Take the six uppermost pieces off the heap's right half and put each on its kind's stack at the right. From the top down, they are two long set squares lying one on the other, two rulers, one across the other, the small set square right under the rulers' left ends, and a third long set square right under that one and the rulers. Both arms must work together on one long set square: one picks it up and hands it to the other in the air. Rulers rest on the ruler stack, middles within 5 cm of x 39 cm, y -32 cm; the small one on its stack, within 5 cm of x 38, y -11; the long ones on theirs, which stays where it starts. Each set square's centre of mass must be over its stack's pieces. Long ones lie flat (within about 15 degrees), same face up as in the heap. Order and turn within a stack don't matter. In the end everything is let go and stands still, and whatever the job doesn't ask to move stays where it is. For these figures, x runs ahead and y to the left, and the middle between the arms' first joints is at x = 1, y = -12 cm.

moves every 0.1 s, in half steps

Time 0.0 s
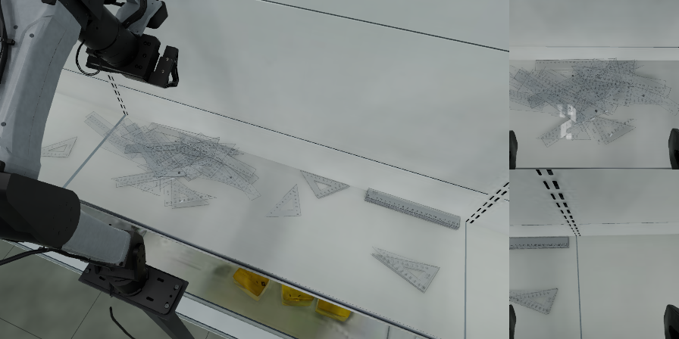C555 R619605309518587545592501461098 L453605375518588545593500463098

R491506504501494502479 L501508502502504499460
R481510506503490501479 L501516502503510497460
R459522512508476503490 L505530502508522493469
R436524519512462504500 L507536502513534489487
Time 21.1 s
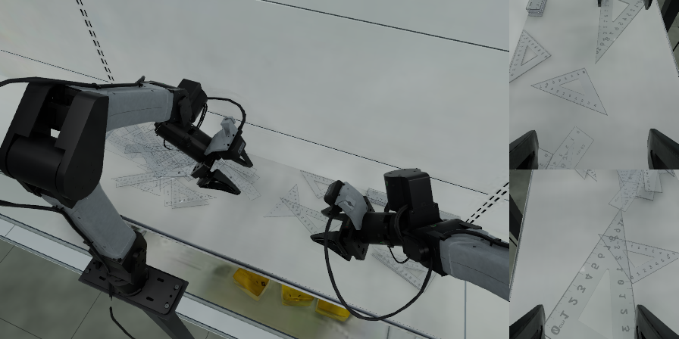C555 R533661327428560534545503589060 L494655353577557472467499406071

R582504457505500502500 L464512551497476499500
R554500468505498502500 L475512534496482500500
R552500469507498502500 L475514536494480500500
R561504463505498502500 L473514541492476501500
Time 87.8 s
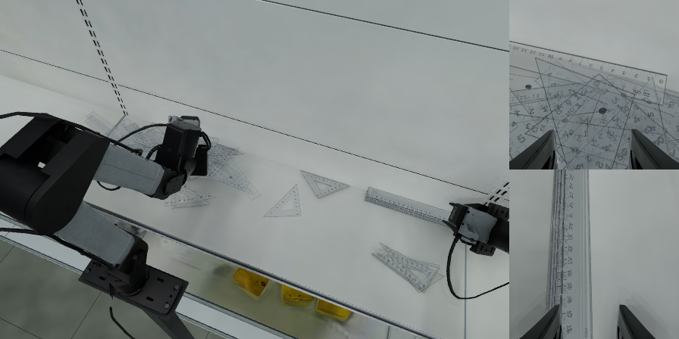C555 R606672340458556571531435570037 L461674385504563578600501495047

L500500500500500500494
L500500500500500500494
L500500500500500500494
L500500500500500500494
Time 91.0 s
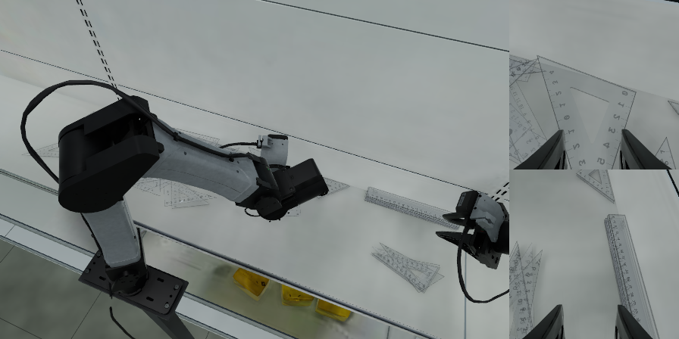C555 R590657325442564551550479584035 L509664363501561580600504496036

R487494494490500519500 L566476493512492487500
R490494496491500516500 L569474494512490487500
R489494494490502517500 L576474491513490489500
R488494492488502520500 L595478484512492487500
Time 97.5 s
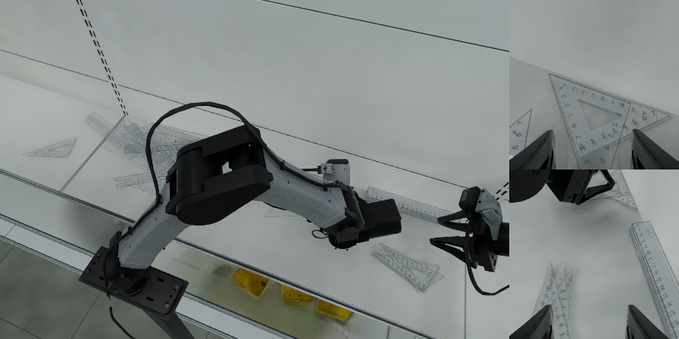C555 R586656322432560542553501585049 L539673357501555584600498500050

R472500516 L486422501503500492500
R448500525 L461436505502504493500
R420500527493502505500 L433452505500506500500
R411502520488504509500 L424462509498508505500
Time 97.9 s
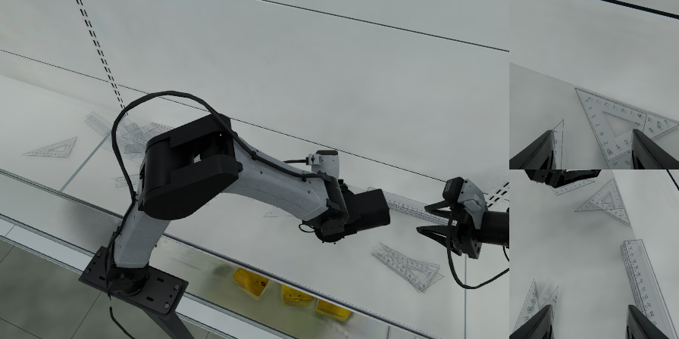C555 R580656329433560544551494586049 L531665357503555583600497498050

R410502516483508511500 L428466509497510503500
R412506518483510511500 L430472508498514501500
R410506518482510509500 L429476506499516503500
R434506507480510510500 L448480504498514505500
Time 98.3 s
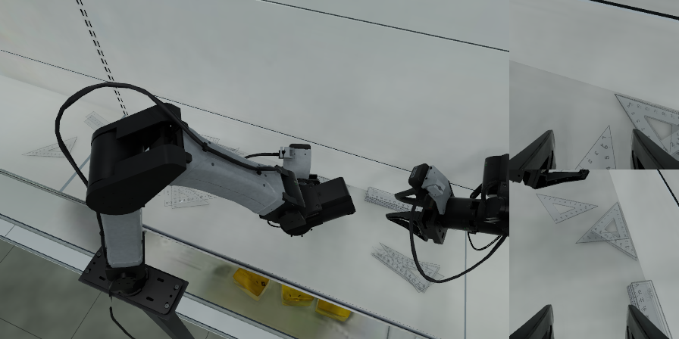C555 R567655335432558544551496586049 L518662358507556582600498493050

R436508506481510507500 L450482505498514505500
R431508515485510506500 L446484504497514503500
R415510519485508506500 L433484505497516503500
R438516507483508505500 L454482503498512501500
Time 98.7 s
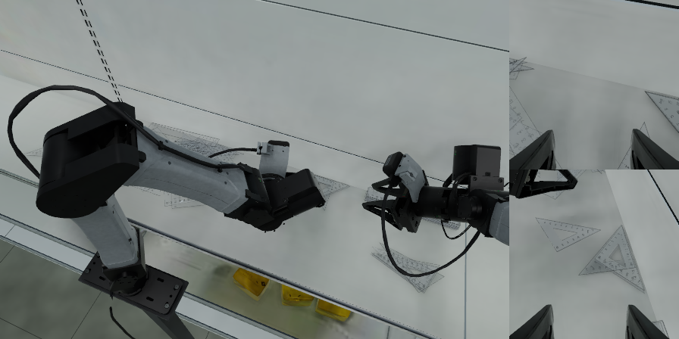C555 R556654340431557544552497585049 L508661359511558581599499488050

R442522510481510506500 L456484502499514503500
R436520523486510503500 L449488503497516503500
R419514530488508503500 L436488506497516503500
R440508524488508503500 L458486504498514501500
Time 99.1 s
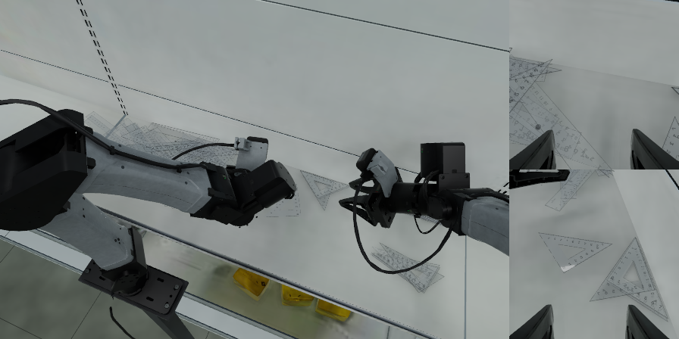C555 R545657344431559542553502585049 L498660360514559580598499483050

R443502529491508504500 L461490500499516503500
R436498538494508502500 L455494501497516503500
R419500541494506502500 L441492502497516503500
R438500529494506502500 L462490502498514501500
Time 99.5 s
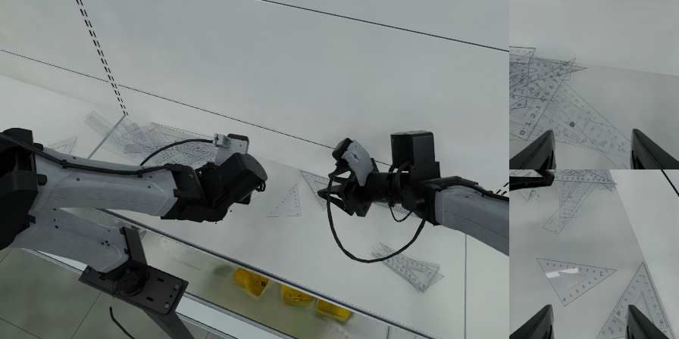C555 R535657349431559542554504584049 L489660361518560578598500478050

R441502530494508502500 L465492499498516501500
R435500537496508501500 L459496499497518503500
R417498541496506501500 L447494502497518503500
R436500530496506501500 L465496499497518503500
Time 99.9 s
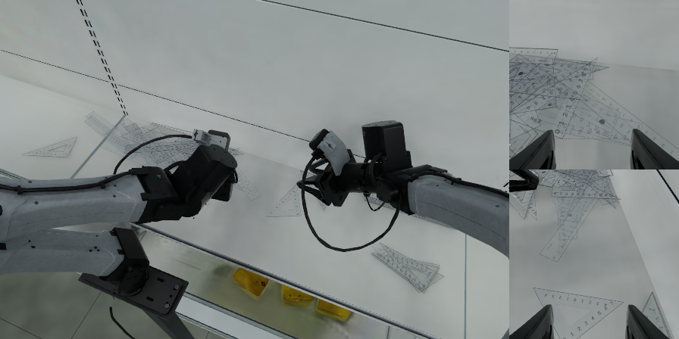C555 R525657355431559542555505583049 L480658362521560577597499474050

R439500531496506501500 L468500495495520504500
R432500535497508503500 L464502495495520504500
R417498539497506503500 L454500497495520504500
R435502526496506501500 L474498495496520501500
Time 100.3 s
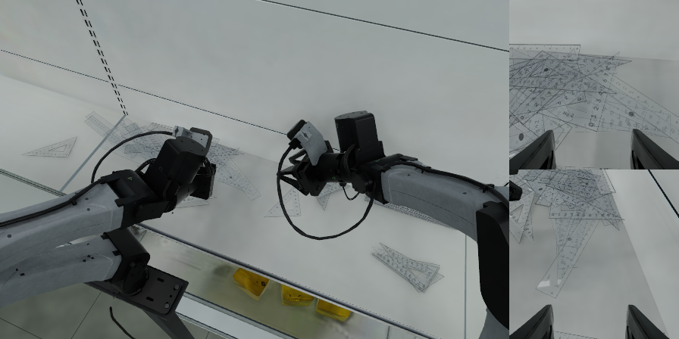C555 R515657361431559542556506583049 L471658363523562575596500471050

R436500528496506501500 L477500492496522501500
R432500534496506501500 L471498492496524501500
R418502537496506501500 L461502494496524501500
R435506521496504501500 L483496494498524501500
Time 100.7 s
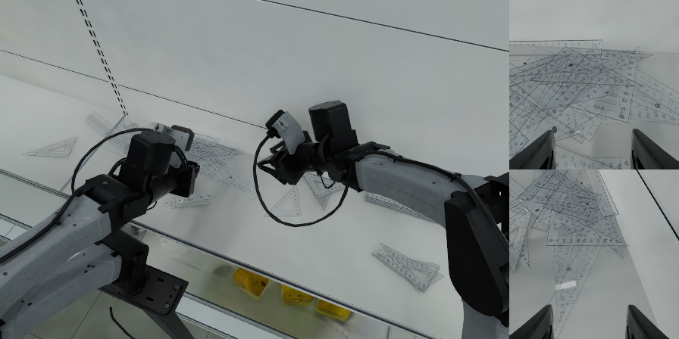C555 R504656367431559542556506582049 L462658364524563574595500469050

R436506523496506501500 L490496491498528501500
R430504530496506501500 L484498491498526501500
R415504536496506501500 L473490496499524498500
R431506521496504501500 L491490493501526497500
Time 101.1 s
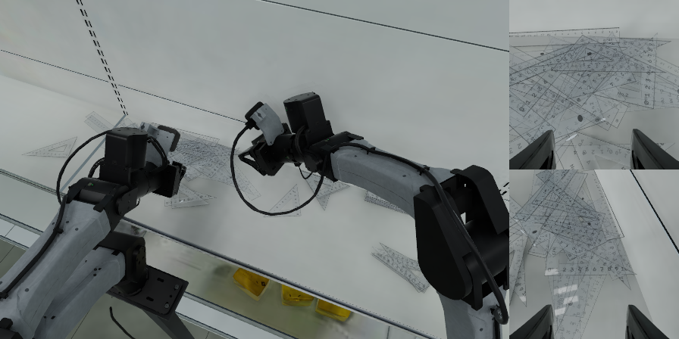C555 R494656372431559543557507582049 L454659363526566571594501465050

R433506522496504501500 L496484495503528497500
R430504530496506501500 L493480498505528496500
R416504538497506503500 L481476501506526498500
R433508520 L497472503507526497500
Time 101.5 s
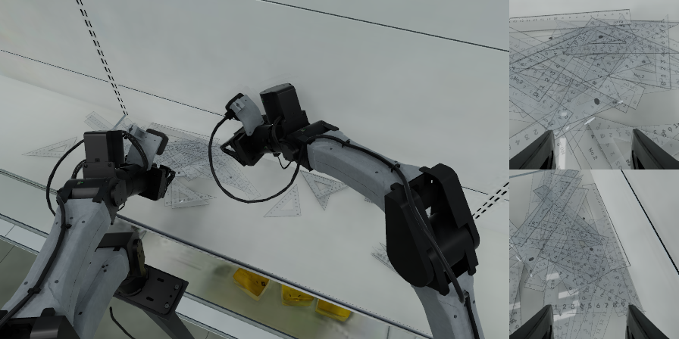C555 R484656379431558543557508581049 L448662362529569567592499461050

R436520517 L503462507512526497500
R442522521 L501462508511524496500
R439524524 L495464509509520496500
R454524510 L504464509510518498500
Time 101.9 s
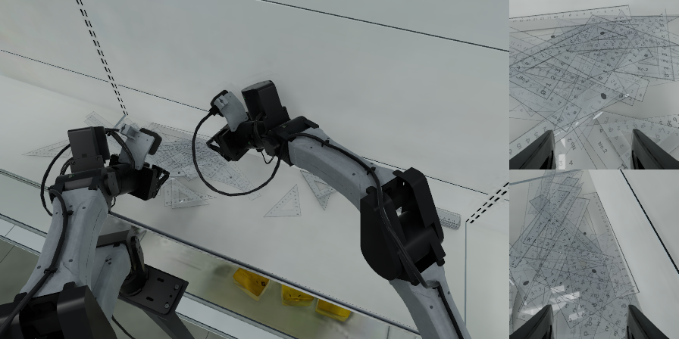C555 R476659383431559543558509581049 L446661362533569565590498456050

R463528504 L508464510512516497500
R471526503 L506464509512512497500
R471528503 L501468508509510496500
R472532500 L502468510509510496500
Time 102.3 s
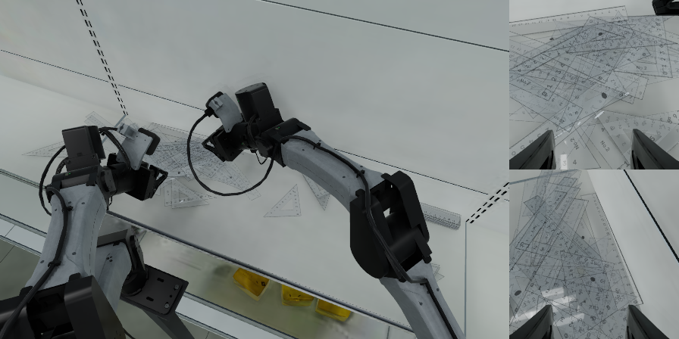C555 R474662385431558543558509581049 L445661362535568564588498453050

R473530496 L504468511510510498500
R474524493 L506468510510508498500
R476522494 L504466509507508497500
R475520497 L500468511507506497500
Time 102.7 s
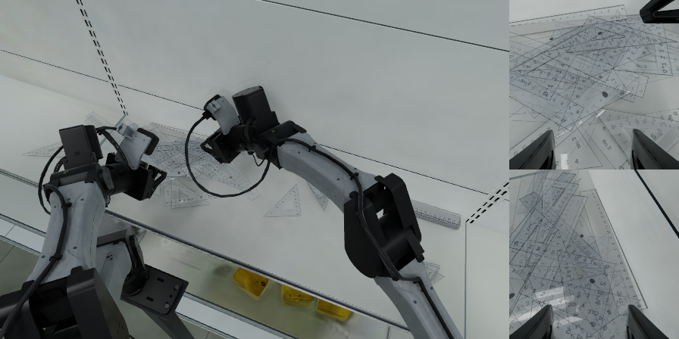C555 R472664386431558543558509581049 L444661362536568564588498452050

R477524496 L498468512507508497500
R478524494 L502468510510508498500
R479520491 L504468511510508498500
R481512490 L506468510510506498500
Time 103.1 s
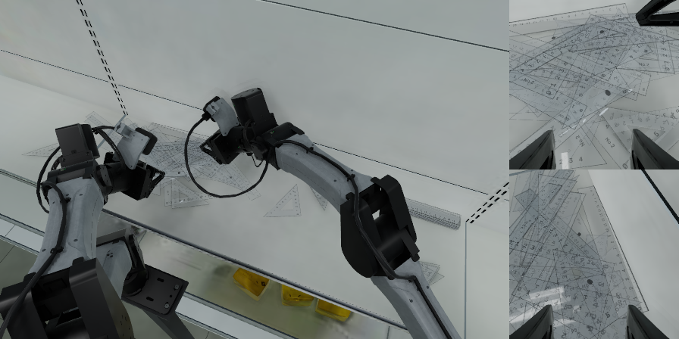C555 R472666387431558543558509581049 L443661362536568563587499451050

R481508490 L506468510509506496500
R481508490 L506468510509504496500
R481508490 L506468510509504496500
R483510490 L506474509507504497500
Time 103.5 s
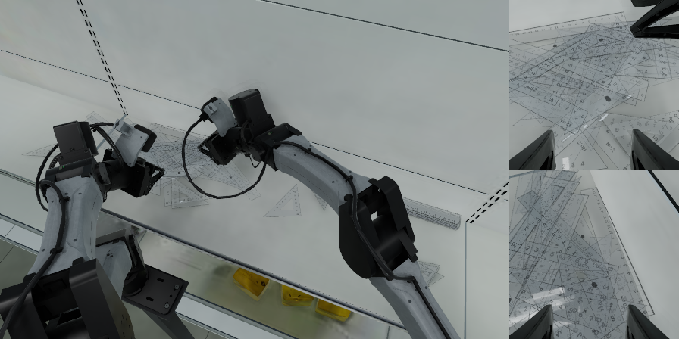C555 R470666386431558543558509581049 L444658363538567564587499450050

R491508493 L504484505
R498504501 L503492501
R503500503
R503500503
